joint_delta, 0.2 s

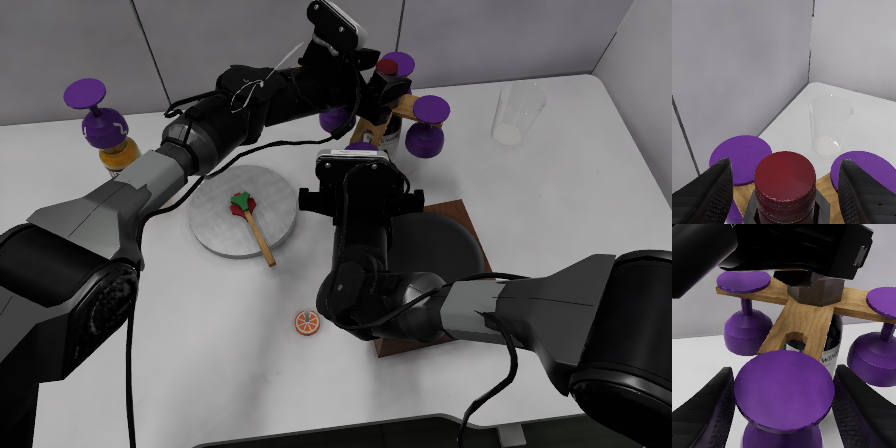R joints 54 115 -60 80 -60 -43, 408 -73 182, 96 -13 -24, -13 -99 1, 49. L joints -33 133 -115 -77 26 88, 516 -117 226, 48 -81 -34, -86 -51 0, 55. Camera 17 1 694, 51 -5 -86, -10 -99 0

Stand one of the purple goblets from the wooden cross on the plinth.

R500500500500500501490 L507472546471504537501
